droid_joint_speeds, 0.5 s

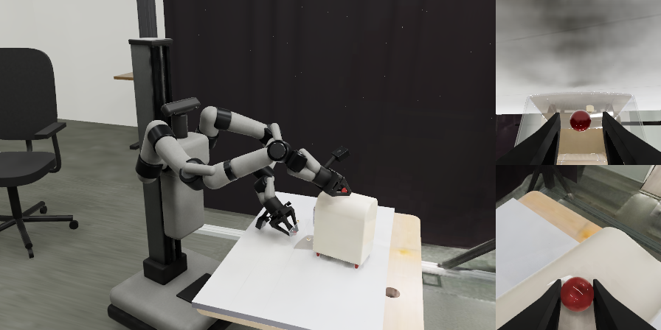R joints -65 11 -22 -69 25 53 -42, 712 7 227, 50 67 -55, 80 -60 0, 27. L joints -65 38 -73 -117 -73 -5 -70, 538 -1 35, 72 2 -70, -3 100 -1, 35. Torso joints 240. Base. Camera 1170 -1186 764, -53 77 -34, 82 57 0

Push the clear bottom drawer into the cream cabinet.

[0.00, 0.00, 0.00, 0.00, 0.00, 0.00, 0.00, 0.76, 0.02, -0.02, 0.00, 0.02, -0.02, 0.00, 0.01, 0.72, 0.000, 0.000, 0.000, 0.000]
